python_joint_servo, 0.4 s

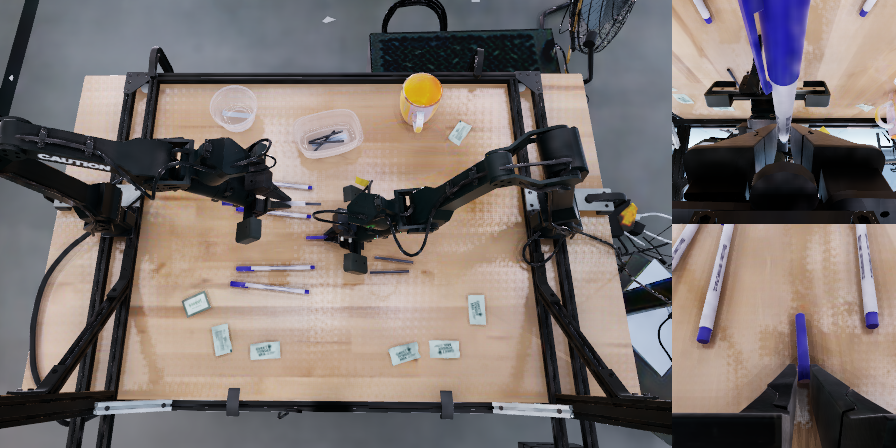R joints 5 114 49 24 3 3, -26 6 13, 0 75 -66, 100 0 0, 7. L joints 1 75 45 -11 1 1, -2 86 153, 0 -76 -65, 100 -1 0, 8. Camera -309 -17 972, 31 1 -95, 1 -100 -1
right.servo_j([0.090, 1.992, 0.856, 0.421, 0.048, 0.053])
right.gripper.move(0.007)
left.servo_j([0.024, 1.304, 0.783, -0.198, 0.013, 0.014])
left.gripper.move(0.008)

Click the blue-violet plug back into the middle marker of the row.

right.servo_j([0.090, 1.946, 0.859, 0.404, 0.049, 0.053])
right.gripper.move(0.000)
left.gripper.move(0.000)
